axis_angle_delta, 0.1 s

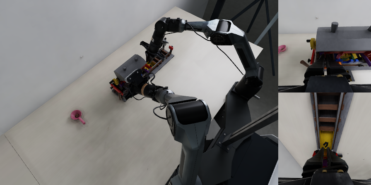R 483 -121 73, 10 25 -96, -100 3 -9, 10. L 454 87 102, 86 -3 -50, -3 -100 0, 4. Camera 103 413 797, 34 -40 -85, -76 -65 0

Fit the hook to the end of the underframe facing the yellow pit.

right position: 0.0 0.1 0.0; rotation: -0.02 -0.97 0.22 2.3; gripper: 0.0
left rotation: 0.87 0.44 -0.25 0.1; gripper: 0.0
